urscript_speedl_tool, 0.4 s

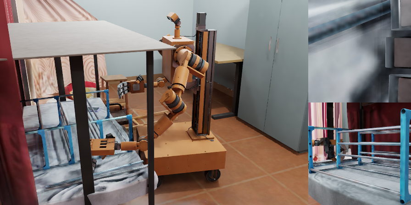R -180 748 2458, 23 -12 -97, 56 -80 23, 114, tips -130 -31 146, -226 -161 109, -204 -194 105, -174 -219 94. L -328 919 1526, 9 97 23, -65 24 -73, 35, tips -135 61 127, -131 103 125, -106 129 125, -82 154 114. Base. Camera 964, 0 34 94, 100 0 0

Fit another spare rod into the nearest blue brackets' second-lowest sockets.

speedl(in_tool([0.000, 0.000, 0.000, 0.00, 0.00, 0.00]), a=5) # right
rq_move(1) # right
set_thumb([0.000, 0.000, 0.000]) # right
set_index([0.000, 0.000, 0.000]) # right
set_middle([0.000, 0.000, 0.000]) # right
set_ring([0.000, 0.000, 0.000]) # right
speedl(in_tool([-0.001, 0.003, 0.009, 0.00, 0.00, 0.00]), a=5) # left
rq_move(183) # left
set_thumb([0.000, 0.000, 0.000]) # left
set_index([0.000, 0.000, 0.000]) # left
set_middle([0.000, 0.000, 0.000]) # left
set_ring([0.000, 0.000, 0.000]) # left
set_base([0.000, 0.000, 0.000])
